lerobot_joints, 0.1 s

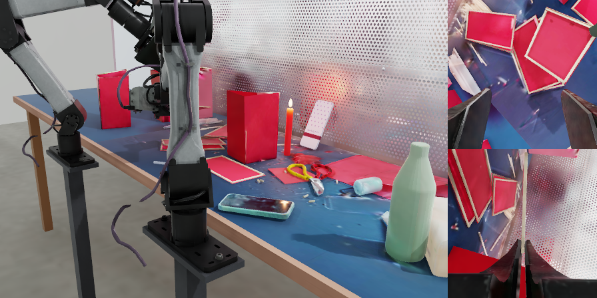R joints 63 94 45 31 1 -89, 253 96 160, 45 84 -32, 17 27 95, 4. L joints -27 59 69 -51 1 32, 257 198 272, 67 -36 -64, -70 -59 -40, 72. Camera -371 -888 399, 58 75 -30, 79 -61 0
{"right_j1.pos": 62.6, "right_j2.pos": 94.4, "right_j3.pos": 45.2, "right_j4.pos": 30.9, "right_j5.pos": 0.5, "right_j6.pos": -88.6, "right_grip.pos": 4, "left_j1.pos": -26.8, "left_j2.pos": 58.7, "left_j3.pos": 69.3, "left_j4.pos": -50.7, "left_j5.pos": 1.0, "left_j6.pos": 32.4, "left_grip.pos": 82}

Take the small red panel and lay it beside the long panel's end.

{"right_j1.pos": 61.8, "right_j2.pos": 80.3, "right_j3.pos": 36.9, "right_j4.pos": 34.4, "right_j5.pos": 1.5, "right_j6.pos": -89.7, "right_grip.pos": 0, "left_j1.pos": -30.8, "left_j2.pos": 54.8, "left_j3.pos": 64.6, "left_j4.pos": -42.3, "left_j5.pos": -0.4, "left_j6.pos": 38.7, "left_grip.pos": 77}
